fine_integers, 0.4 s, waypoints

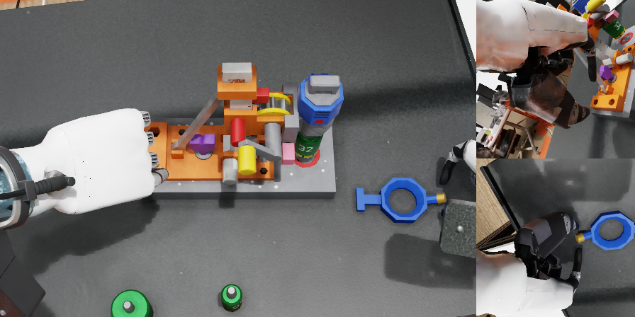R 329 -241 17, 7 34 -94, 99 -17 2, 31, tips 11 80 184, 0 127 183, -11 82 116, -28 85 117, -46 87 119. L 360 124 131, 40 5 -92, -4 100 4, 41, tips 6 -74 186, -4 -132 182, -16 -83 118, -33 -83 117, -51 -87 118. Camera 94 36 769, 39 -5 -92, -14 -99 0
32896,-24063,1707,-22099,-18758,-4078,3107,1056,7984,18378,-32,12696,18285,-1070,8244,11634,-2810,8483,11711,-4598,8720,11903,36005,12426,13097,-479,27316,600,4078,579,-7373,18564,-400,-13224,18156,-1559,-8319,11764,-3302,-8326,11675,-5079,-8707,11797

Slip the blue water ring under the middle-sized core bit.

32746,-23601,1208,-21940,-18763,-4019,2371,1051,8208,18322,-31,12461,18227,-1070,8244,11634,-2810,8483,11711,-4597,8720,11902,35983,12415,13094,-480,27313,603,4603,578,-7387,18561,-402,-13153,18144,-1559,-8319,11762,-3302,-8326,11675,-5079,-8708,11796
